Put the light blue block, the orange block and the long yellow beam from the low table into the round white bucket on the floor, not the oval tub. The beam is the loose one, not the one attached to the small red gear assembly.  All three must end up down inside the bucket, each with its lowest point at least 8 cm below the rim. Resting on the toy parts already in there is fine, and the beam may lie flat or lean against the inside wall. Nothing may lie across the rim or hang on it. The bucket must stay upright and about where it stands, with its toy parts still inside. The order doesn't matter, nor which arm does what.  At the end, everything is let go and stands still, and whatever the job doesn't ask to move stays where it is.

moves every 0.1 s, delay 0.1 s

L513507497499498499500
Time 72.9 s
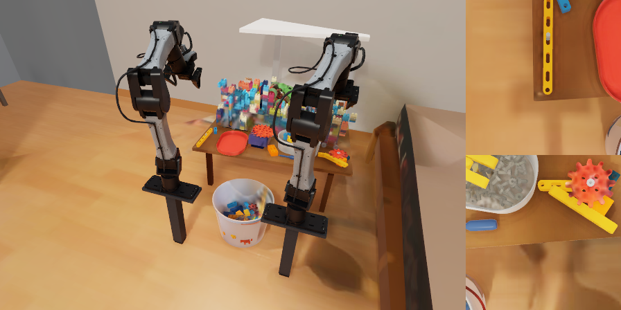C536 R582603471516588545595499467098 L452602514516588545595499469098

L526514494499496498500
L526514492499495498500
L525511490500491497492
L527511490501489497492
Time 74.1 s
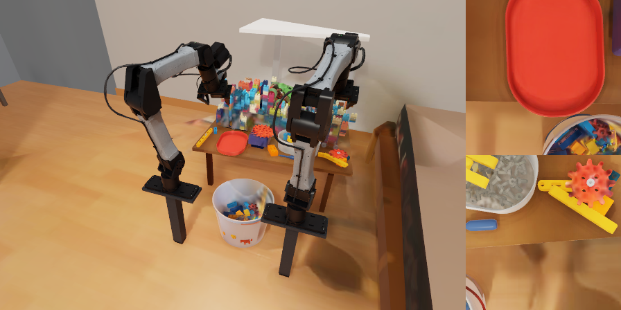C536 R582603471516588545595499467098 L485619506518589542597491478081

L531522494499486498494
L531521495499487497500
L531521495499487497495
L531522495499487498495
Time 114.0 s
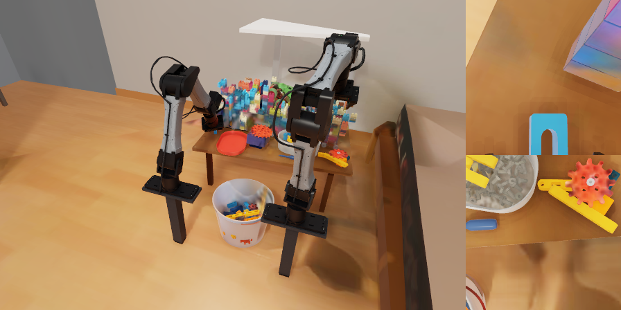C536 R582603471516588545595499467098 L475676554506579561599488504040

L501502498
L501503498
L501502498
L501502498
L501502498
L501502498
L501502498
L501502498
L501502498499500500460
L500502498499500500460
L500502498499500500484
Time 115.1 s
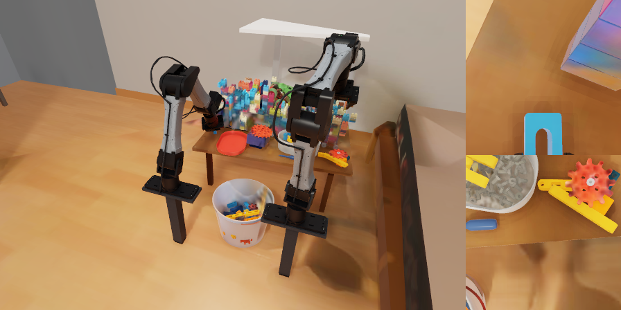C536 R582603471516588545595499467098 L475676554507579561599488504014

L500502498499500500487
L500502498499500500487
L500502498499500500487
L500492498
L500482498500501501490
L502462492501507502490
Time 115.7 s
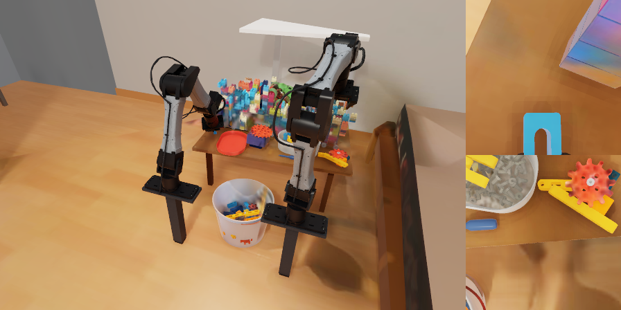C536 R582603471516588545595499467098 L475676554507580560599488504014

L504444485503512502490
L509435481507516501490
L513435478509517501490
L513453469507517502490
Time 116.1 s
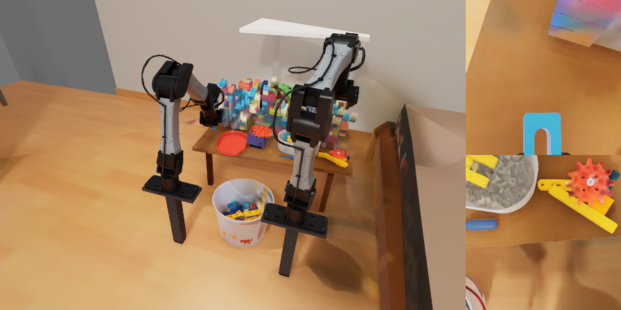C536 R582603471516588545595499467098 L475664547510582557600492494014

L516470460504517503490
L515480458503516503490
L515484458503515503490
L515486458503514502490
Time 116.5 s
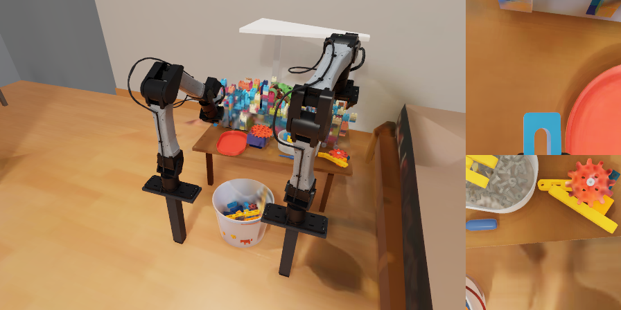C536 R582603471516588545595499467098 L479655536517581557597495478014

L515489458503514502490
L515493457503513502490
L515495457503513502490
L513497458503512503490
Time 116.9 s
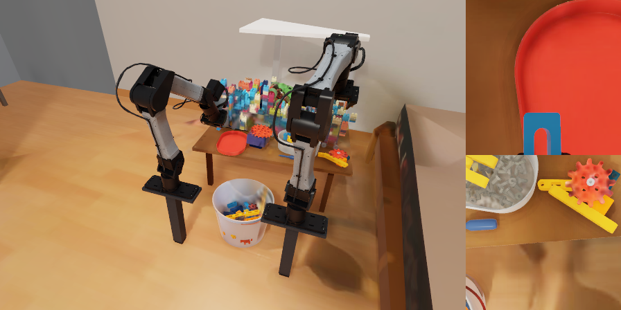C536 R582603471516588545595499467098 L485654520524581554592498461014

L513500459503512503490
L512503460504512503490
L511506462504511503490
L510510464504511504490
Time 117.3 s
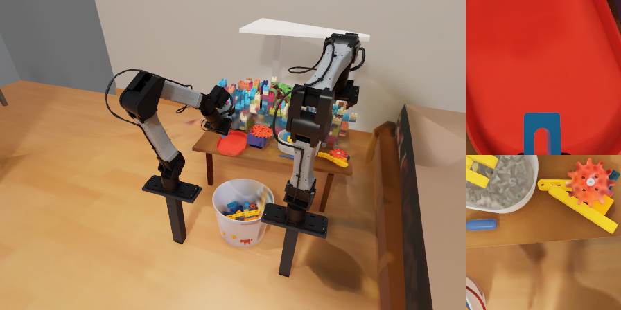C536 R582603471516588545595499467098 L490655507530581550586500449014

L511514467504511504490
L512515469504510503490
L513519473504510503490
L513522476504510502490
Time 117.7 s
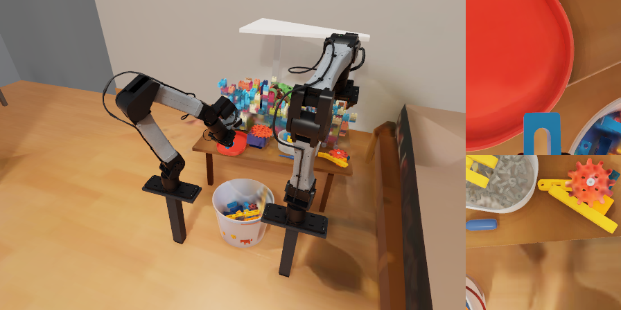C536 R582603471516588545595499467098 L496662494535582545575504434014

L512525477504509503490
L510533478503510505490
L510535481503510505490
L509536483502510505490
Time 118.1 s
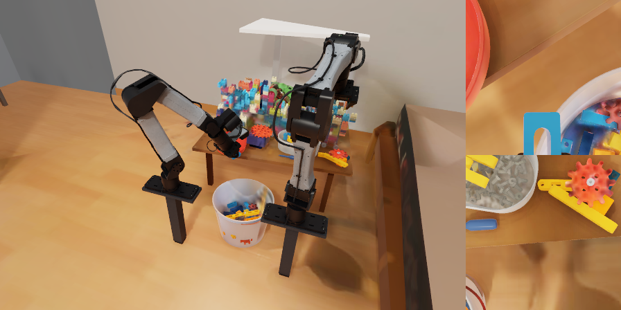C536 R582603471516588545595499467098 L502671487540581542566507425014

L508537484502510505490
L509538486503511505490
L508538486502511506490
L507539486502512506490
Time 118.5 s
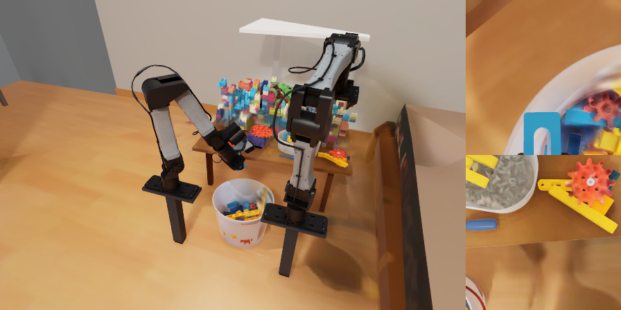C536 R582603471516588545595499467098 L507682483542582539557509419014

L508539486502513505490
L508539485502513505490
L507540485501513506490
L508540485501514505490
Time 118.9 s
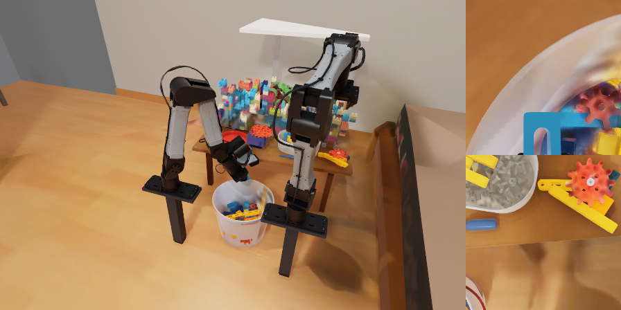C536 R582603471516588545595499467098 L511698479542584535546514412014

L512537487501514504490
L515536488501514503490
L516536490501514502490
L513535490501514502490
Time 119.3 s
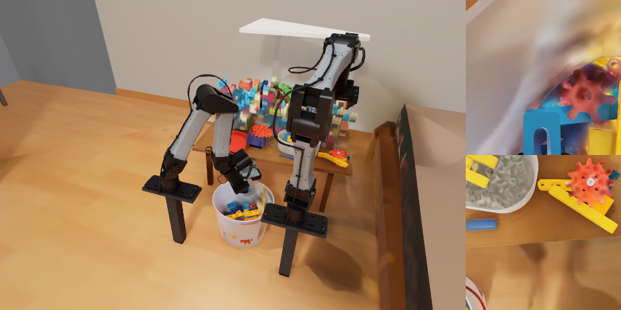C536 R582603471516588545595499467098 L513710477542585531535516408014

L509523492501511502490
L507518493501508501490
L509515496501506499490
L506517496500505499490
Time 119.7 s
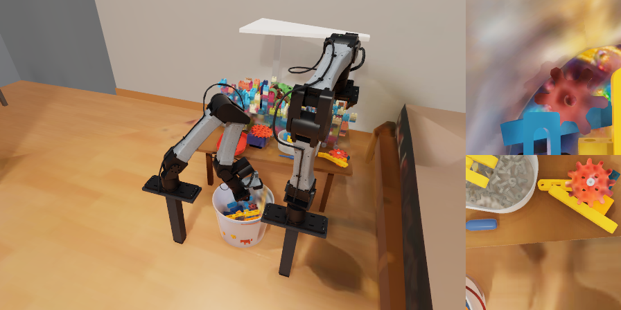C536 R582603471516588545595499467098 L515720475543586527525517405014

L504516496500504499490
L504512497500503499490
L504509498
L504507498
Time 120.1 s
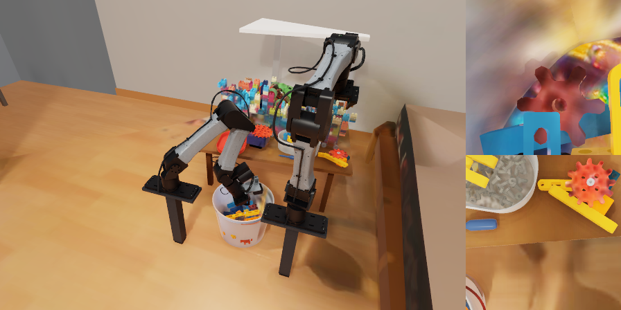C536 R582603471516588545595499467098 L515726475543587526523517404014

L505507498
L504505498
L504504498
L504504498
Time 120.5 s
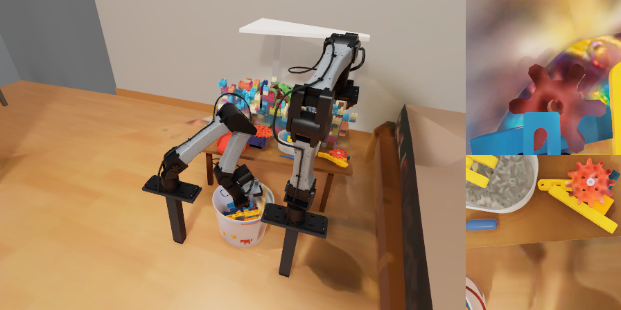C536 R582603471516588545595499467098 L515728475543587526523517404014

L504503498
L503501498
L504499498
L504499498
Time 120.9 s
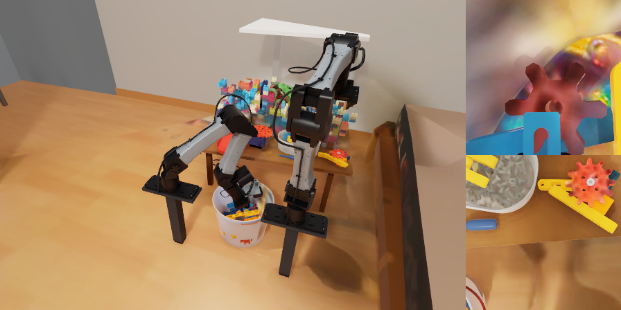C536 R582603471516588545595499467098 L515729475543587526523517404014

L504499498
L504499498
L504498498
L504498498
L503499498
L503499498
L503499498
L503499498
L502499498
L502499498
L502499498
L502499498
L502499498
L502499498
L501499498
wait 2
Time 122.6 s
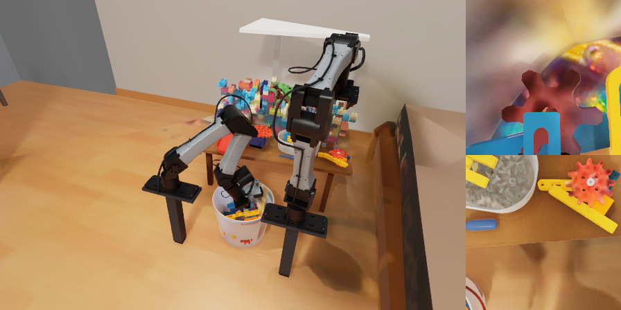C536 R582603471516588545595499467098 L516729474544586525522517404014

hold
L501499500500501500516
L500500500500501500516
L500500500500501500513
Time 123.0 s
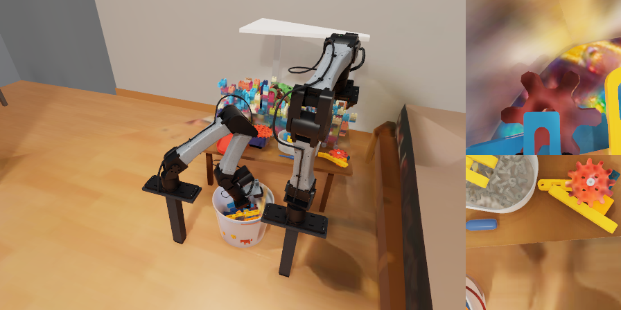C536 R582603471516588545595499467098 L516729474544586525522517404022

L500500500
hold
hold
L500489500
L500479500
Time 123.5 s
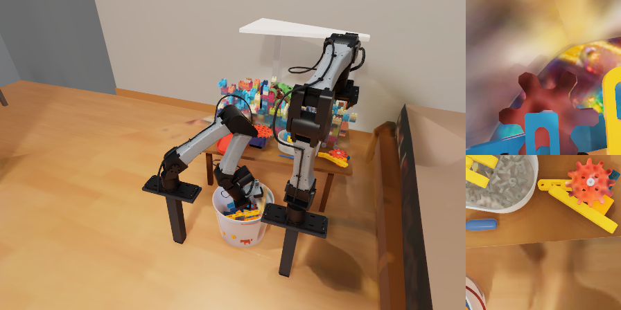C536 R582603471516588545595499467098 L516729474544586525521517404028

L502457501
L507439502499499497500
L506427499498499495500
L502425496496499495500
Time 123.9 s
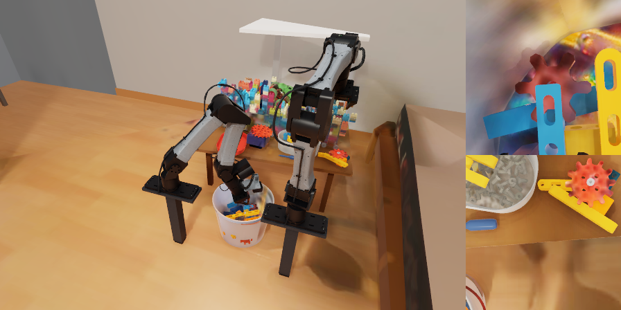C536 R582603471516588545595499467098 L513718473540589523520516403028

L495427491495499495500
L491429488494498495500
L485432483494497495500
L483434480494497494500
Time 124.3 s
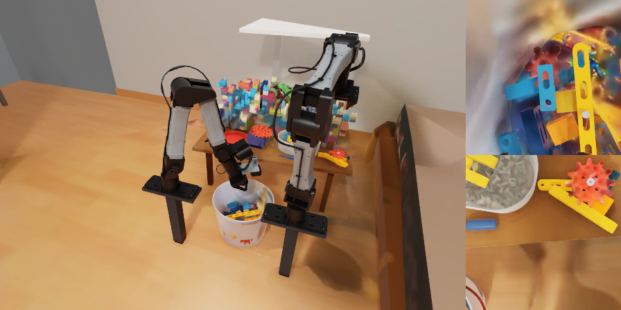C536 R582603471516588545595499467098 L508692469539590517519510402028

L482437478494497494500
L482439478494497495500
L488445482494497495500
L497448487495496493500
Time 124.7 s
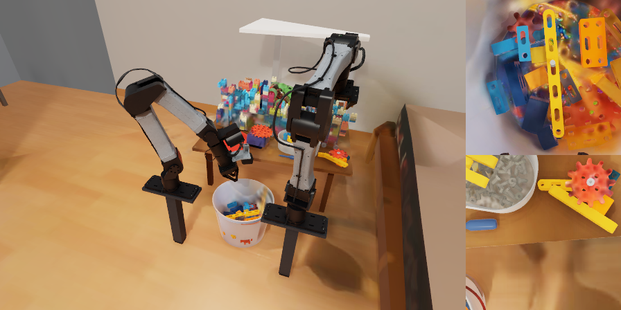C536 R582604471516588545595499467098 L499674461538592511519504402028

L502462492497496493500
L503475495498497494500
L503485498498497496500
L503489500499497497500
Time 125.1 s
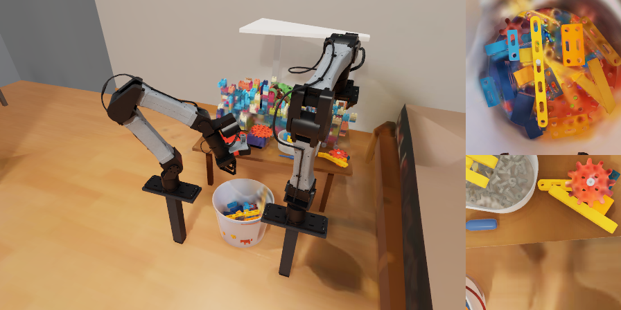C536 R582604471516588545595499467098 L498666458540591510520501402028

L504489501499498497500
L504490501499498497500
L504490501500498496500
L504490501500498497500
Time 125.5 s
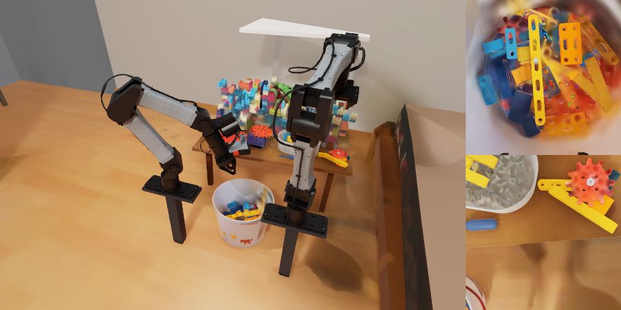C536 R582604471516588545595499467098 L498666458541591509520501402028

L504491501500498497500
L504491501500498497500
L504491501500498497500
L504491502500498497500
L504491502500498497500
L503492501500498497500
L502493501500498497500
L502493501500498497500
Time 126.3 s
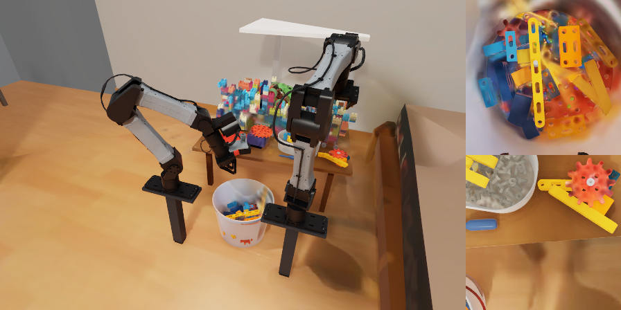C536 R582604471516588545595499467098 L499665458542590509520501402028

L502494501
L502495501
L502495501
L502495501
L502495501
L502495501
L502495501
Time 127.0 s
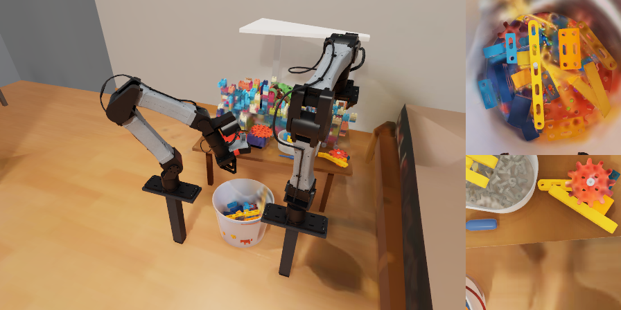C536 R582604471516588545595499467098 L499665458542590509521500402028

L501496501
L501497501
hold
hold
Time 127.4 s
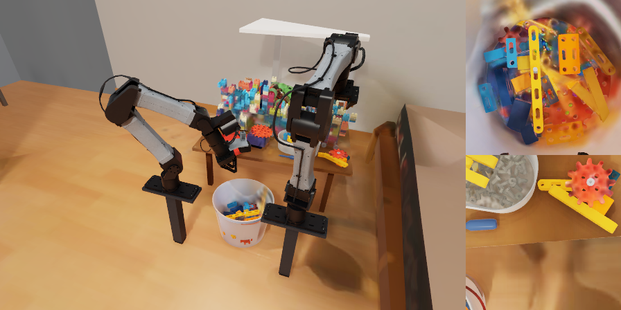C536 R582604471516588545595499467098 L499664458544589510522500402028

hold
hold
hold
hold
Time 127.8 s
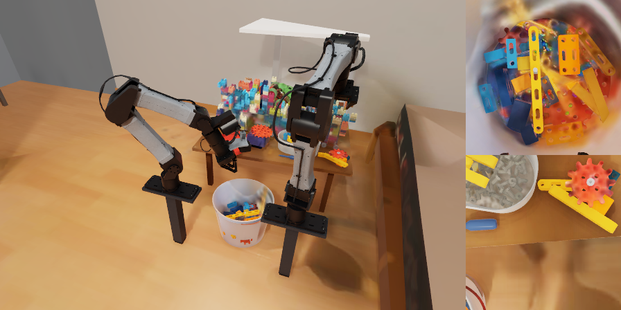C536 R582604471516588545595499467098 L499664458544589510522500402028

hold
hold
hold
hold
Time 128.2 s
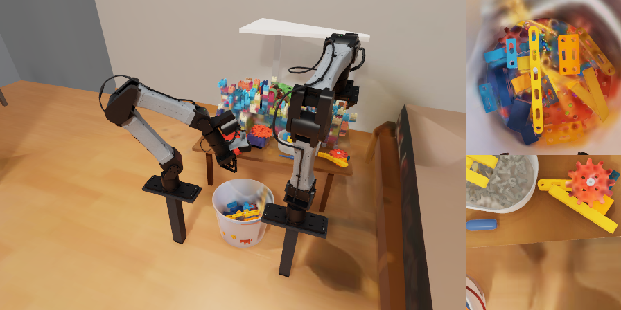C536 R582604471516588545595499467098 L499664458544589510522500402028

hold
hold
hold
hold
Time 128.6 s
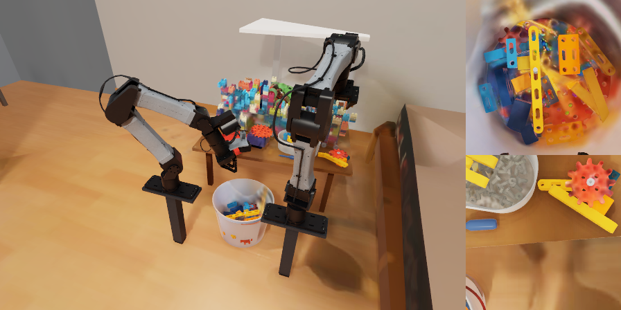C536 R582604471516588545595499467098 L499664458544589510522500402028

done
